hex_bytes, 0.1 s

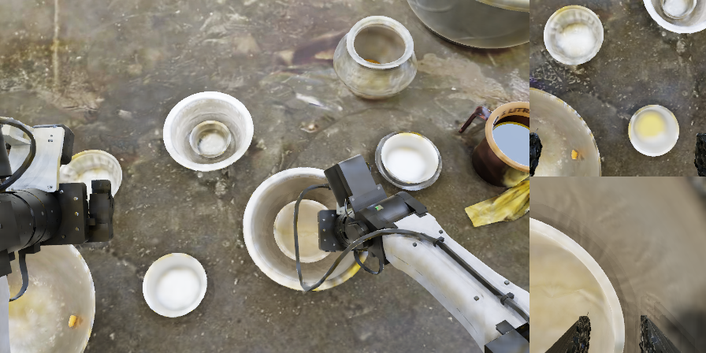R 127 783 247, -14 96 24, 99 13 5, 33. L -241 528 201, 0 89 45, 100 -2 3, 94. Camera 825, 0 91 42, 100 0 0

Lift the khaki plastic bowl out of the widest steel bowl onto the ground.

800800800800800800A95800800800800800800000
